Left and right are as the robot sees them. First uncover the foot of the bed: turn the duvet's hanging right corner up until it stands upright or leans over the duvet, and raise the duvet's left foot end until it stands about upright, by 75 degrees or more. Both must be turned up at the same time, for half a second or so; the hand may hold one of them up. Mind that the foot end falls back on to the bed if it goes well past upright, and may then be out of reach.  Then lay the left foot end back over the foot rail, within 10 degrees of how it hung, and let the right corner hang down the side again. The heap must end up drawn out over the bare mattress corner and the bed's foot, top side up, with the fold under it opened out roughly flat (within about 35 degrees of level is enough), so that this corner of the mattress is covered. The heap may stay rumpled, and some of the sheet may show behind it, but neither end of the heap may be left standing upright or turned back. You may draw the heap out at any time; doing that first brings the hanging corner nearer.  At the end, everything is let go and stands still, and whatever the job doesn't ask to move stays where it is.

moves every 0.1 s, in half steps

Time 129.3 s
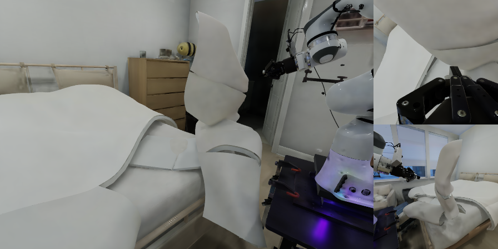C518 R596508496421540546561562550000e645446353

R444522403513470486500e519540432
R454520417510476489500e518536441
R455520415510476489500
R453522414513476487500
R449526409513472486500
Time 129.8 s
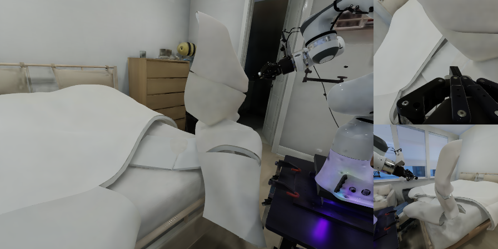C518 R585511483419545537557553562000e648450345

R459522421510478489500
R462524419510478489500
R459526416511476491500e529540451
R453530408512474489500e537540453
R463528422509478492500
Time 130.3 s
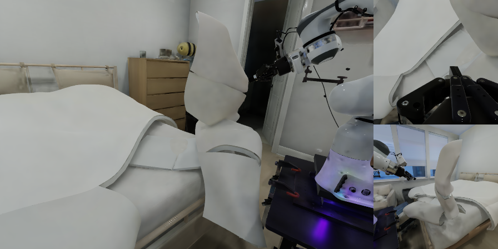C518 R576514470417549527551545573000e653455339

R465530423511478493500
R466532425512480496500
R460536419514478496500
R468530432513482500500
R466528432513484500500
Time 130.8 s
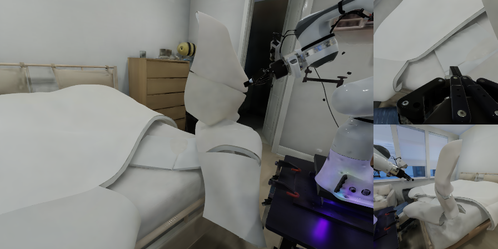C518 R567518457416551518541539582000e659459335

R464528431515482501500
R458532424515480501500e551524488
R468528438513484500500e547518493
R469528437513484500500
R466530433513482500500
